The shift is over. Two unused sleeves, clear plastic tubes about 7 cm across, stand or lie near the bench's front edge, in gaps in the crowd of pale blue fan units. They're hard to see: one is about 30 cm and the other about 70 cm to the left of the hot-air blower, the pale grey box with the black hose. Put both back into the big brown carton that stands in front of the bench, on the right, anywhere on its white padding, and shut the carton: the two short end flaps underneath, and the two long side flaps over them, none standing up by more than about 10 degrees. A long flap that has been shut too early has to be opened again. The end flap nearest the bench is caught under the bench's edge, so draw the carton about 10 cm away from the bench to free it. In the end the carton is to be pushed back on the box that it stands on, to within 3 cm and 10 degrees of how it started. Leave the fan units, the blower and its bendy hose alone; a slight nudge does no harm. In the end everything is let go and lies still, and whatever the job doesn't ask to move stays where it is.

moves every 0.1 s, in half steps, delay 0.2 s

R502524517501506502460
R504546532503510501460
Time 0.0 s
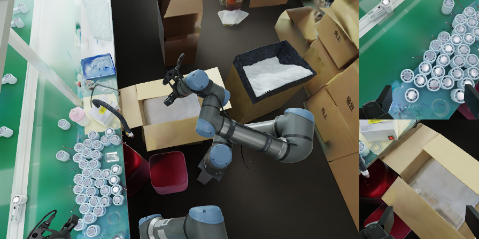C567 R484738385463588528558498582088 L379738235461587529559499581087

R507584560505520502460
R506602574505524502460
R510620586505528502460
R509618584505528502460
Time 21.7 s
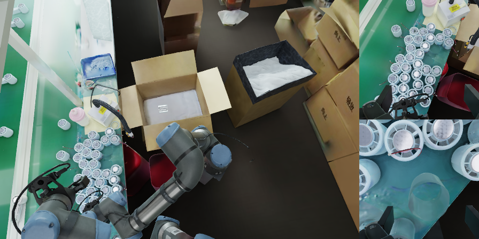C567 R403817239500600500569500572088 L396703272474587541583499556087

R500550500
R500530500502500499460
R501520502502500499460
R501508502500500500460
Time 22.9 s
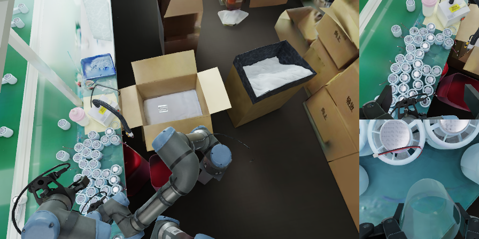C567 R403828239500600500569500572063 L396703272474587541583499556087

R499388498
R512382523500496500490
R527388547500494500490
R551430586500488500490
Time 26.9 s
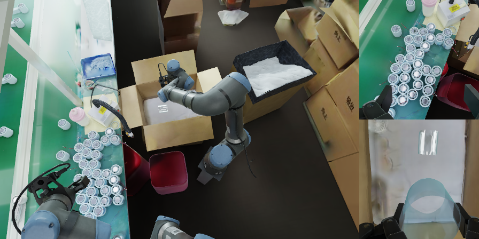C567 R486834444500600500479500598064 L396703272474587541583499556087

R504648503
R504650498
R502650499
R502636499
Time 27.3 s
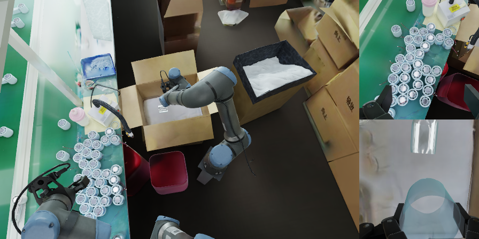C567 R487863449499600500478499598064 L396703272474587541583499556087

R502620499
R502588499
R502566499
R500548500
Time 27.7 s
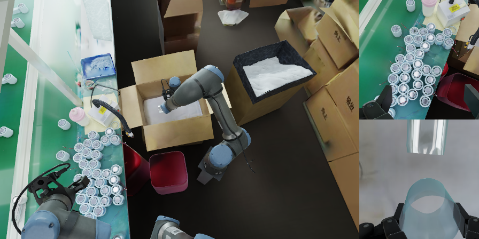C567 R487886449500600500478500598064 L396703272474587541583499556087

R500548500
R500532500500498500524
R500516500500498500524
R500502500500498500524
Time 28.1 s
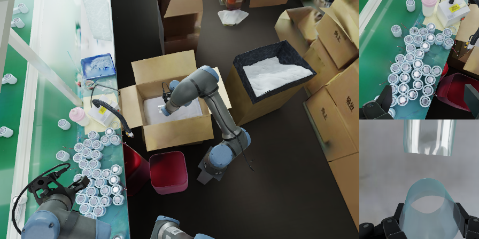C567 R487896449500600500478500598064 L396703272474587541583499556087

R500502500500500500518
R500502500500500500506
hold
hold
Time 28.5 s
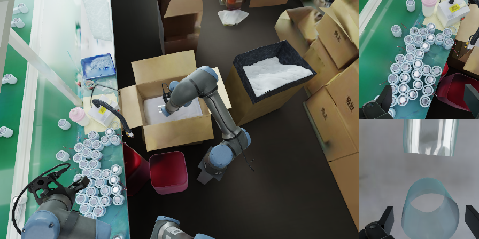C567 R487897449500600500477500597088 L396703272474587541583499556087

R525496505
R549492510
R577488518499500498500
R584484521500500496500
R594492518499500485500
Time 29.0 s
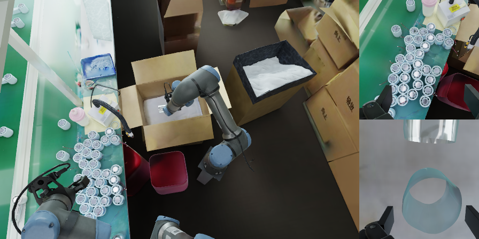C567 R493897450500600500478500597088 L396703272474587541583499556087

R594500515497498477500
R595514513495496466500
R595520513494496460500
R595528508495496453500
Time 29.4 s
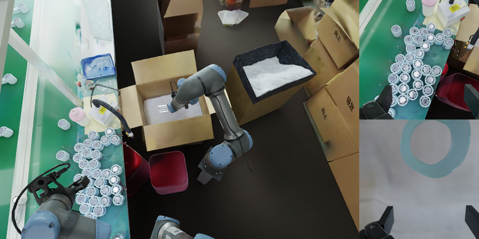C567 R509896453510599498477504597088 L396703272474587541583499556087

R593526509495496453500
R582524508494496460500
R569520506495498466500
R540512503497500481500
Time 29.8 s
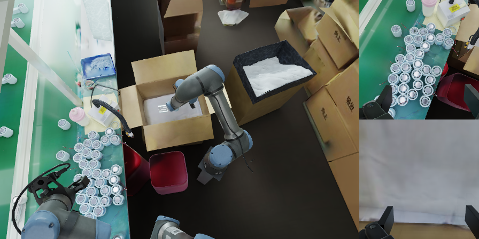C567 R526900455537593496477513596088 L396703272474587541583499556087

R516504500500500491500
hold
hold
R507500501
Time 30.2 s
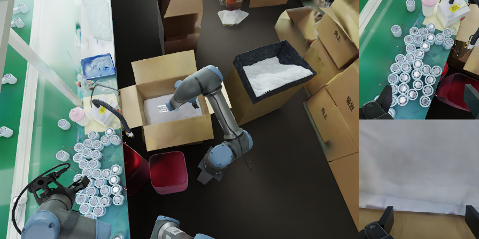C567 R533902455548588495478517596088 L396703272474587541583499556087

R514496501
R520494503
R522492504
R524490507
R530490509
R524490507
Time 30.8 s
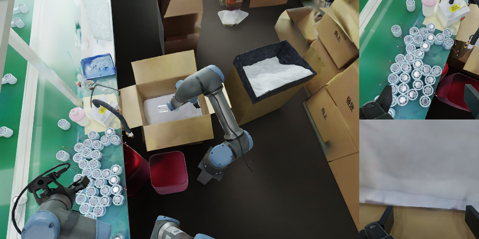C567 R536902456548588495478518596088 L396703272474587541583499556087

R529492507
R531492506
R532490508
R531490506
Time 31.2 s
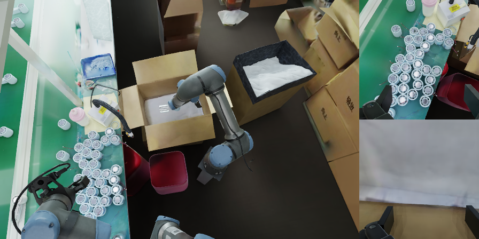C567 R539901457548588495478517596088 L396703272474587541583499556087

R531492506
R529492507
R528494505
R531492506
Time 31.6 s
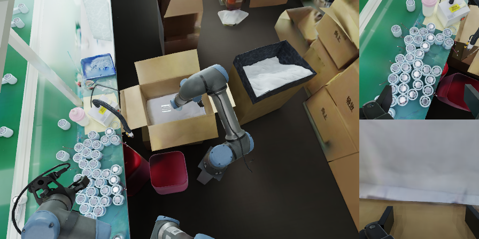C567 R544900458547588495478517596088 L396703272474587541583499556087

R531492506
R531492506
R531492506
R529490507
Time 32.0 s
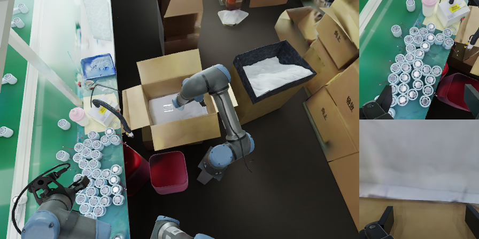C567 R548899459548588495478518596088 L396703272474587541583499556087

R529492507
R530492509
R529492507
R529490507
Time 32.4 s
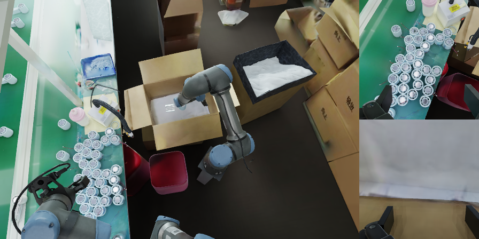C567 R552899459548588495478518596088 L396703272474587541583499556087

R531490506
R527490508
R529492507
R530490509
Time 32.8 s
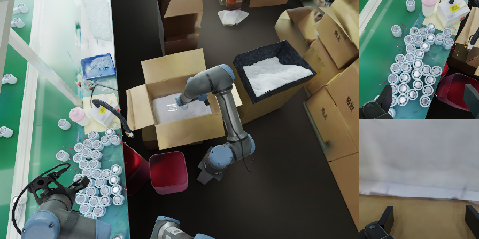C567 R556898460548588495478518596088 L396703272474587541583499556087

R529492507
R529490507
R530492509
R529492507
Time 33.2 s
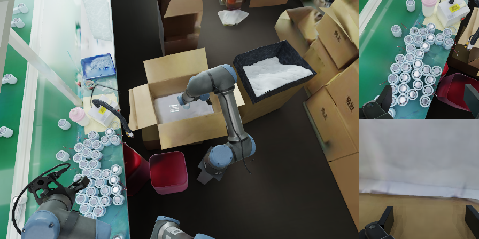C567 R560897461548588495478518596088 L396703272474587541583499556087

R516490505
R505484502
R491454500
R478428496
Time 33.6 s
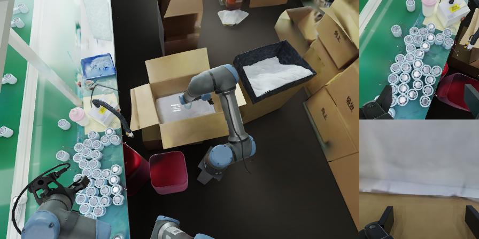C567 R563897462548588495478518596088 L396703272474587541583499556087

R466414496
R467422493
R480452497
R490476498
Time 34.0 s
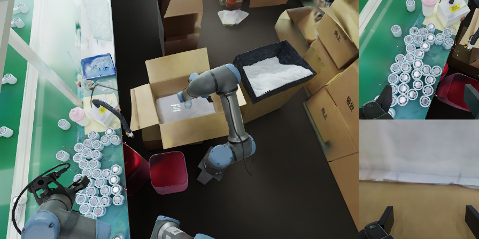C567 R560885461548588495478518596088 L396703272474587541583499556087

R498494501
R500494500
R500500500
hold
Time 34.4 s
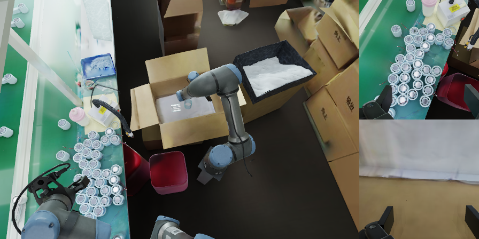C567 R558881461548587495478518596088 L396703272474587541583499556087

hold
hold
hold
hold
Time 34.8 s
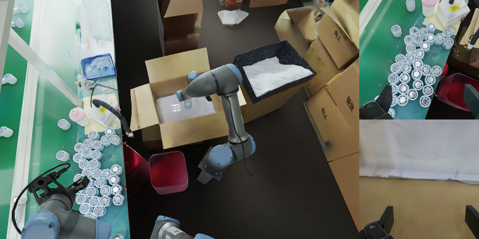C567 R558881461548588495478517596088 L396703272474587541583499556087

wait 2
R496470497508508507460
R493442495517514516460
R489396492530526527460
R486374491539532534460
R489360488543538538460
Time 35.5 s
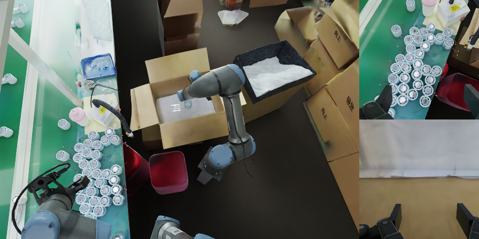C567 R557877460544590497482513597070 L396703272474587541583499556087

R492364486543538538460
R510384476542540536470
R522400470540542537485
R547430457536544537495
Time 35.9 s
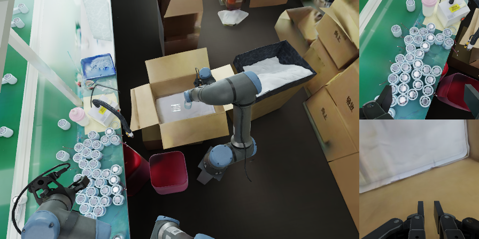C567 R555851457522596515507483598010 L396703272474587541583499556087

R561448449534546538500
R581470439531548538500
R588480435531548538500
R595486431531548538500
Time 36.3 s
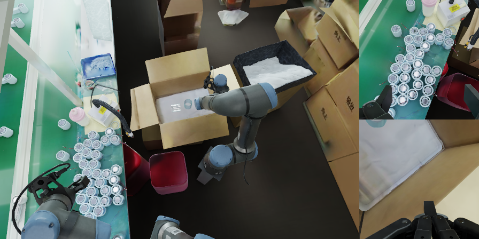C567 R564839449506594533539467586000 L396703272474587541583499556087

R594486429531548538500
R594488429530550539500
R595490431530548539500
R595490431530548539500
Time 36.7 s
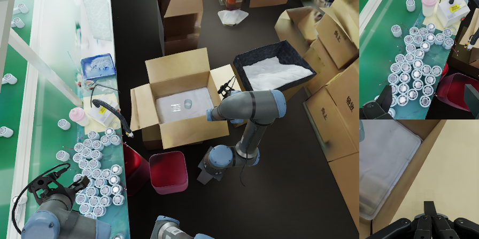C567 R578837438498587549567465565000 L396703272474587541583499556087

R595490431530548539500
R585520439525542534500
R576552448521536527500
R548586467510520515500
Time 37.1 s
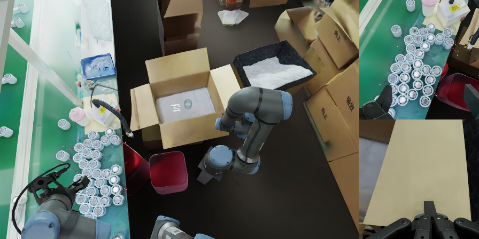C567 R596835425496575566590475535000 L396703272474587541583499556087

R530598484506510508500
R511602508
R508598519
R495560546
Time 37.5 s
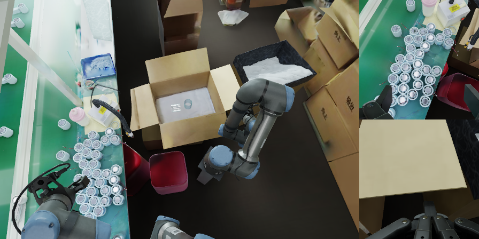C567 R606847418498568573597484518000 L396703272474587541583499556087

R487528564
R486480567
R490454553
R494422531
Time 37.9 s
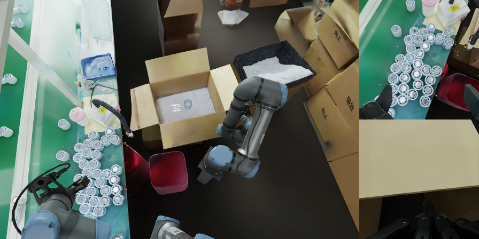C567 R605860426497568573597485518000 L396703272474587541583499556087

R491412514498500501500
R482390500498498505500
R468378499498496508500
R441376495498494513500
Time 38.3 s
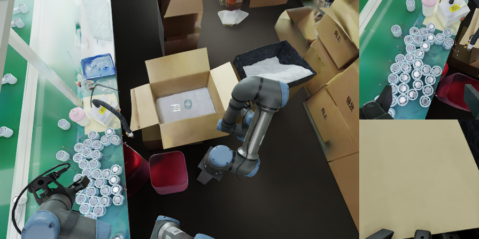C567 R603848431497569572597485518000 L396703272474587541583499556087

R425386490497494515500
R401406485494492519500
R390422482492492518500
R374454481486492516500
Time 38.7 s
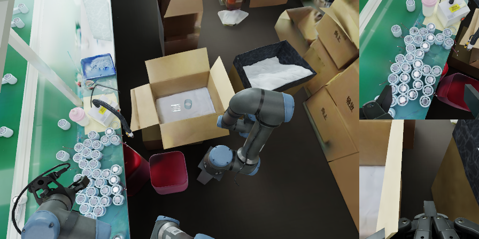C567 R593827430489570570597494521000 L396703272474587541583499556087

R370476481482492517500
R369512484477492512500
R373530487477494508500
R382560491476496502500
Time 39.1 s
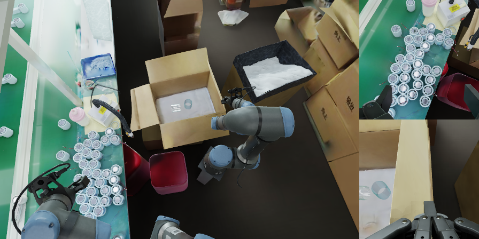C567 R573820427479574564596505526000 L396703272474587541583499556087

R392576494475498500500
R418592499476498497500
R437594502480498497500
R461588503486498496500
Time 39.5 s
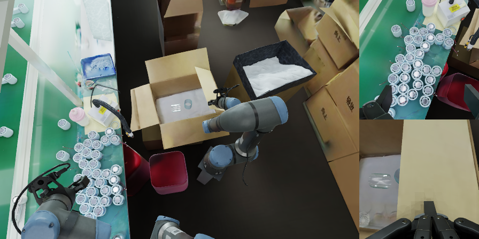C567 R549831424475583549595513527000 L396703272474587541583499556087

R471580502489500497500
R486546503495500498500
R492518502
hold
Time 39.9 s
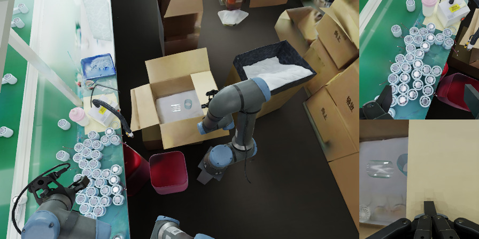C567 R542846424476588541595513527000 L396703272474587541583499556087

hold
hold
R472486503
R446474504
R403454505
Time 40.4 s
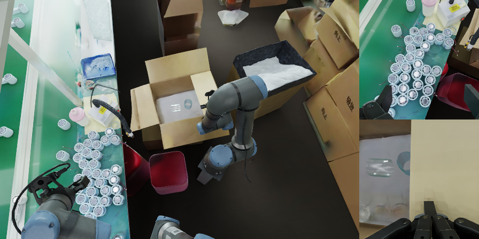C567 R541847425476588541595513527000 L396703272474587541583499556087

R381444507
R359442499
R358452490502502504500
R358470467505504509500
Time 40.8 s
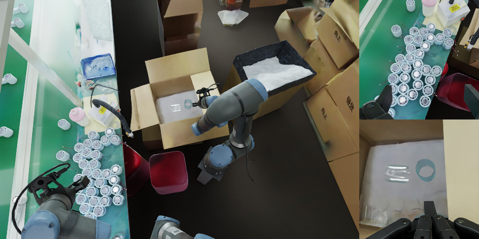C567 R524840425476588541595513527000 L396703272474587541583499556087

R360484455508504511500
R367504433510504515500
R373516423512506514500
R380526415511508517500
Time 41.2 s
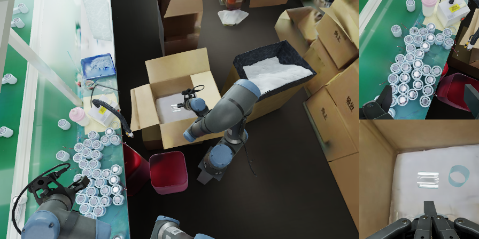C567 R501834421473586544595517526000 L396703272474587541583499556087

R380526415511508517500
R381528414512506518500
R379526413514506518500
R379526413513506516500
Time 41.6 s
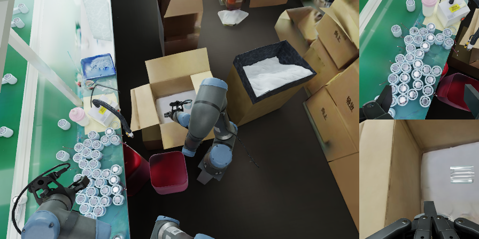C567 R478838406467579551594525523000 L396703272474587541583499556087

R377526414511508517500
R389538423510506515500
R398552432509506513500
R420572452506504508500
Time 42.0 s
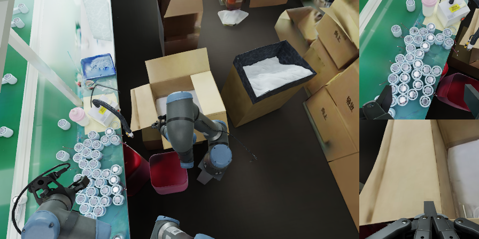C567 R453843388460570559592534521000 L396703272474587541583499556087

R435582464
R451592485
R454592495
R463564529
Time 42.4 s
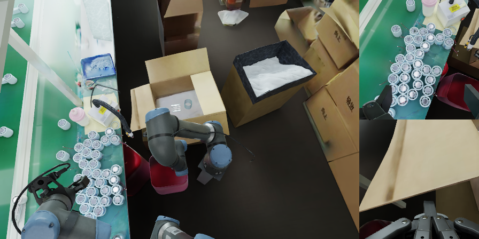C567 R439856380458566563590538521000 L396703272474587541583499556087

R471534556
R477492567
R478470557
R481436533
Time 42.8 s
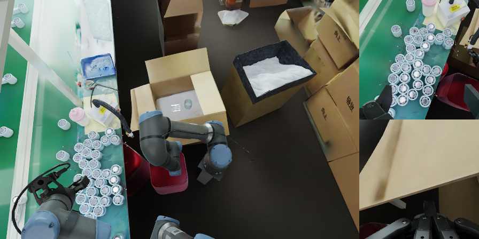C567 R432866384458566563590538521000 L396703272474587541583499556087

R483418516
R497394506502502495500
R507384512502504492500
R529374521503508485500
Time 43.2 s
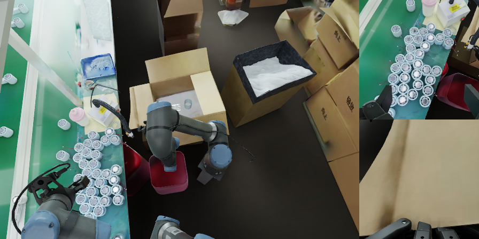C567 R429855391459566563591537521000 L396703272474587541583499556087

R545378526505510479500
R573388531505512475500
R587402535503510476500
R606426541500508475500
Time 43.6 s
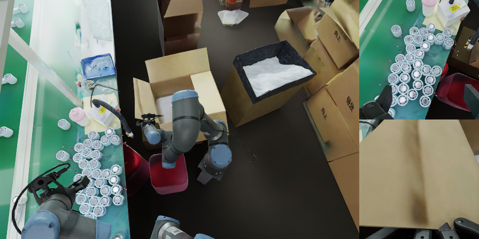C567 R435834394469569566595526517000 L396703272474587541583499556087

R612442544497506474500
R623472548494500472500
R625490551489496472500
R625520551486488474500
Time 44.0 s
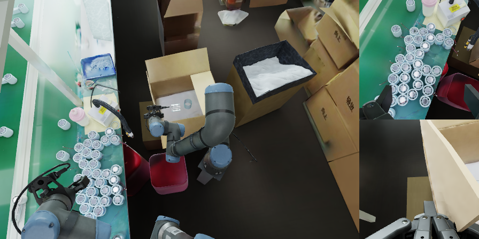C567 R454821401484573567599510513000 L396703272474587541583499556087

R500500500500500500500
R500500500500500500500
R416488461507504517500
R494506497
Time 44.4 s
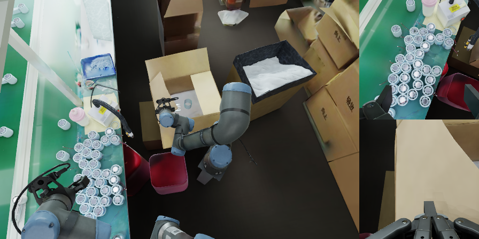C567 R465821406489576564599502515000 L396703272474587541583499556087

hold
hold
hold
hold
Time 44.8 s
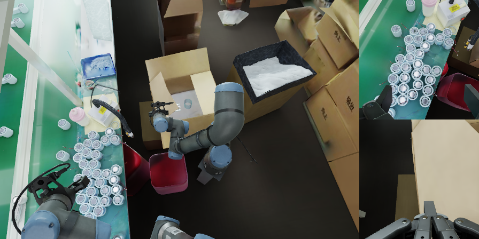C567 R459820404486575565599506514000 L396703272474587541583499556087

R519506519499504489500
R538510537499508480500
R562516557496510471500
R572518566494512467500
R581534559487502475500
R581548545484492486500
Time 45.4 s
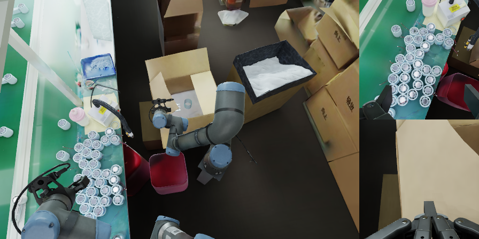C567 R465822409496577564599496511000 L396703272474587541583499556087

R579568526478476498500
R573576518477470503500
R557580508479468507500
R544580506483470507500
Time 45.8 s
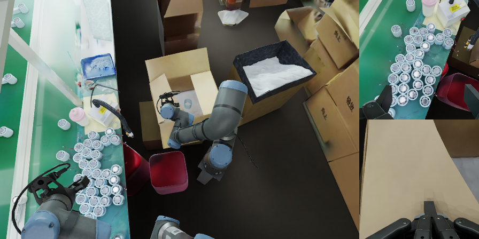C567 R480830418503582557598486515000 L396703272474587541583499556087

R529574503489476508500
R523568501489478508500
R512540501494488506500
R504516500498494501500
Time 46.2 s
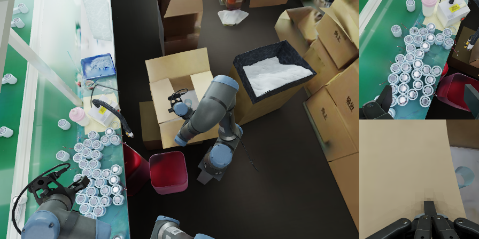C567 R489846419488588545593494536000 L396703272474587541583499556087

hold
hold
hold
hold
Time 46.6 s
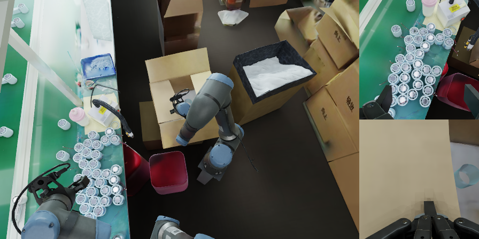C567 R490850419485589543592496540000 L396703272474587541583499556087

R511472508
R524446515
R549420537499494503500
R566414555500488504500
R586438585503474510500
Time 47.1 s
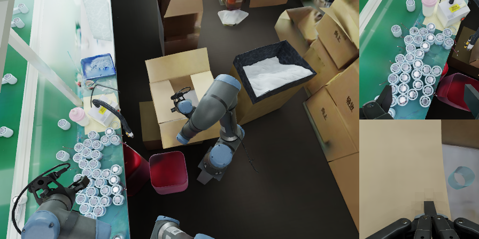C567 R493844421485589543591496540000 L396703272474587541583499556087

R593466598505464513500
R599492608506458515500
R596494607506458515500
R599496608505458513500
